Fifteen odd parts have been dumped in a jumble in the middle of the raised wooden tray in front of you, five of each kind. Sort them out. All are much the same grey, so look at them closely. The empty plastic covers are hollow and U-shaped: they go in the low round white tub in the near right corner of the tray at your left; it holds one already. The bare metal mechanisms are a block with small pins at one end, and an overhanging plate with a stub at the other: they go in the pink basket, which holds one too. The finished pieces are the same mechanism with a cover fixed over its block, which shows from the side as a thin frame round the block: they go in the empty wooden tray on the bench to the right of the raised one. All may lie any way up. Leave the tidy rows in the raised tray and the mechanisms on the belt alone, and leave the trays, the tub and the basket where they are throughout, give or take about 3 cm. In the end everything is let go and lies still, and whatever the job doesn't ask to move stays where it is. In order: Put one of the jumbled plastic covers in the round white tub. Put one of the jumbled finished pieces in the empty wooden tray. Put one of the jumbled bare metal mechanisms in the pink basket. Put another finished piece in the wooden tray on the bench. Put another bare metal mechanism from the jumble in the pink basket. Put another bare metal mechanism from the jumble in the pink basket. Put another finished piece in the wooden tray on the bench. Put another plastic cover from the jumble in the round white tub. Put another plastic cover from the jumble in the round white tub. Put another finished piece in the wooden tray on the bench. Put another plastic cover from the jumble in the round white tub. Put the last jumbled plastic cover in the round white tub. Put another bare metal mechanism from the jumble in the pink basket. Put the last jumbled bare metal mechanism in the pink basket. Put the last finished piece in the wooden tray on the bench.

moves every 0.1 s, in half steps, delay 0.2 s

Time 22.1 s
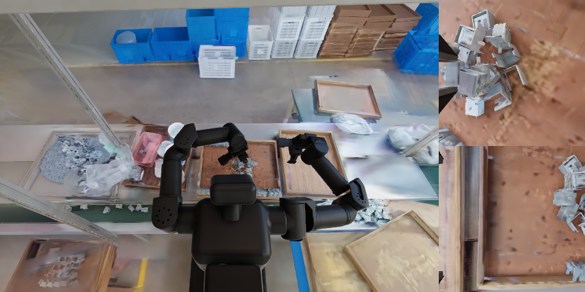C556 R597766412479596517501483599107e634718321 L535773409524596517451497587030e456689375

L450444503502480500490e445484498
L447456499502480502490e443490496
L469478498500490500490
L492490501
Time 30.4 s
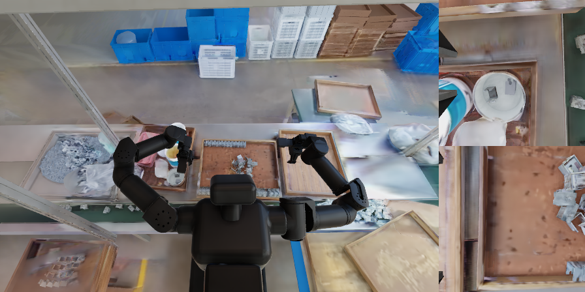C556 R597766412479596517501483599107e634718321 L446773403483598506402482507039e400688353

R494506501e497504505
R474516504496502503500e490514516
R444532506491504505500e477526534
R416542506485504508500e465534552
R390542508483504507500e453534567
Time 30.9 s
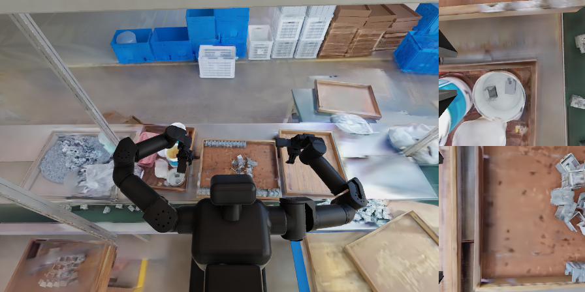C556 R592770412478597514504486599107e631720325 L445773403482598506402482507039e400688353

R372538508482502503500e441530581
R357528504484498498500e430520589
R353518501487496492500e421508594
R358506498490494487500e417494595
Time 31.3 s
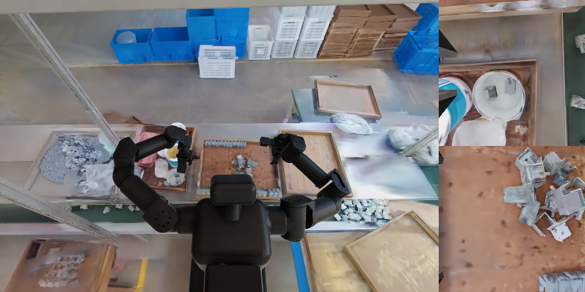C556 R568778413476597502507500600107e620725339 L445773403482598506402482507039e400688353

R374498494495492482500e414480589
R394490493499492478500e416470579
R414488492503494477500e423464568
R437486497507496479500e435464552
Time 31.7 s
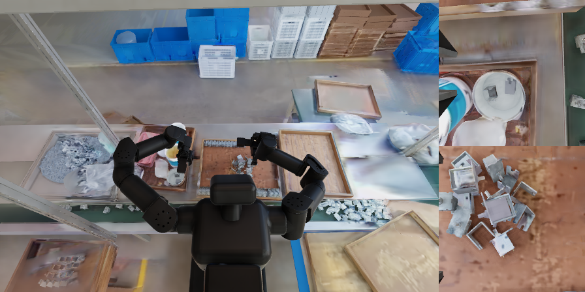C556 R542779411488599496504505600107e604724356 L445773403482598506402482507039e400688353

R460488500508498483500e451470535
R476492499505498489500e469480521
R490496501e487492508
hold
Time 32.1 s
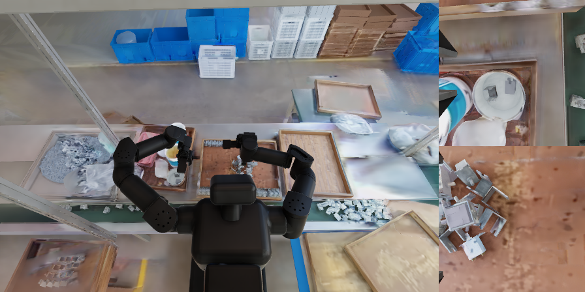C556 R532777411499600499503501600107e594718364 L445773403482598506402482507039e400688353

hold
hold
hold
R500504498500500502460
R500510498501500506460
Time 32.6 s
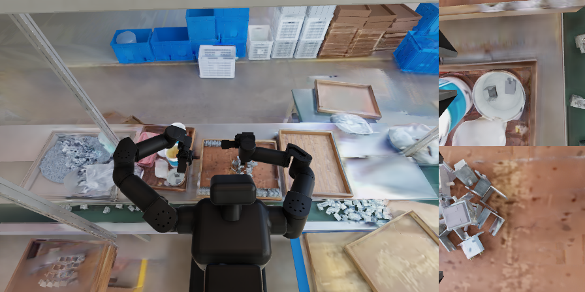C556 R532776411500600500502500600107e593718365 L445773403482598506402482507039e400688353

R500514498499500508460
R501514496499500506478
R501512496499500506491e511506492
R501514496499500506500
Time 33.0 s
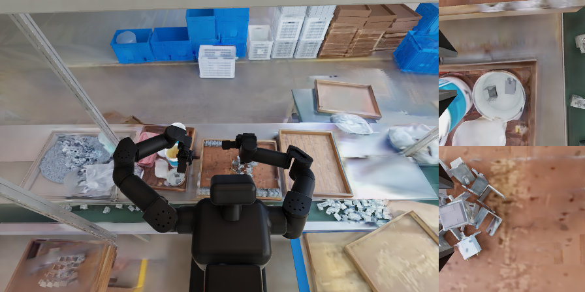C556 R532778411496600500502500600060e594720363 L445773403482598506402482507039e400688353

R502516498
R499524496
R498526498
R498526498
